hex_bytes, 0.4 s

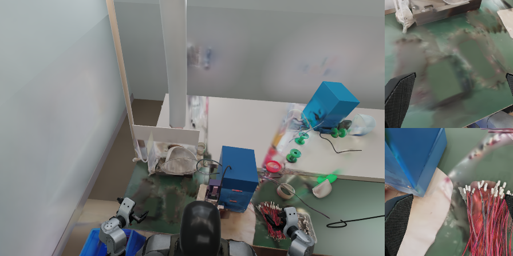R 401 886 266, -21 58 79, 98 13 17, 82. L -213 858 283, 42 59 69, 87 -5 -49, 82. Camera 1047, 2 75 66, 100 -3 0

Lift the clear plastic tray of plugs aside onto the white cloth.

677AB68896937038D0000800800800800800800000
